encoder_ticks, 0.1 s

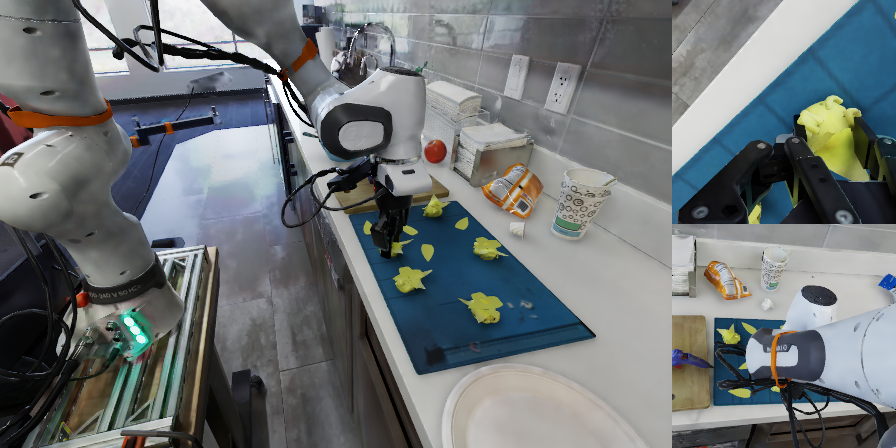R joints -4 9 1 -136 -1 147 44, 508 -19 22, 0 1 -100, 72 69 1, 38. Camera 289 -535 451, 17 82 -55, 97 -22 -4
2004,2153,2064,498,2039,3719,2547,38

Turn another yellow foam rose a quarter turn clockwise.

2029,2151,2041,501,2044,3708,2794,0
